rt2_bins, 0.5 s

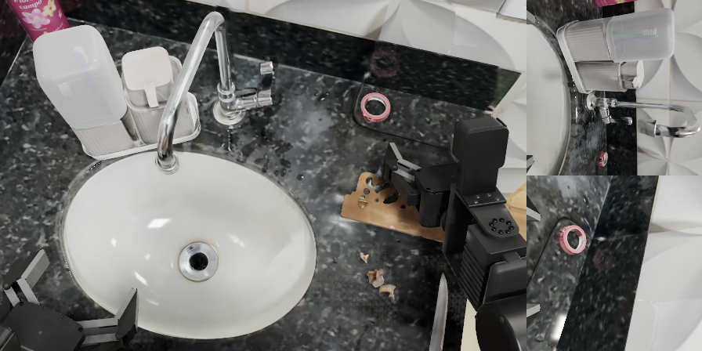R 515 -108 50, 78 33 -53, 39 -92 1, 76. L 256 231 100, 95 -13 -28, -13 -99 2, 107. Camera 164 13 750, 35 9 -93, 26 -97 0

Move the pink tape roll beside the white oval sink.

0 154 167 118 128 127 108 76 128 128 128 128 128 128 0
